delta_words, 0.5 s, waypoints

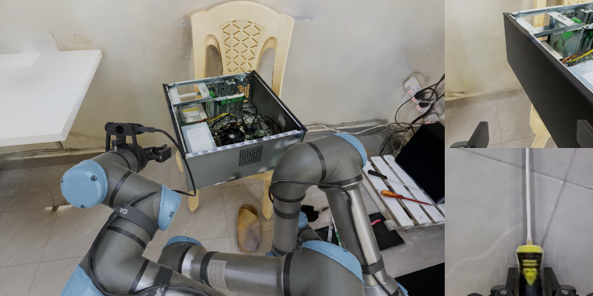R 356 1143 367, 22 95 -24, -87 8 -49, 31. L -210 498 483, 8 54 84, 100 -2 -8, 88. Camera 1167, 0 72 69, 100 0 0

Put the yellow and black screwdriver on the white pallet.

R right 43 up 93 away 28 tipaway 1 ccw 3 tipleft 1 close 30
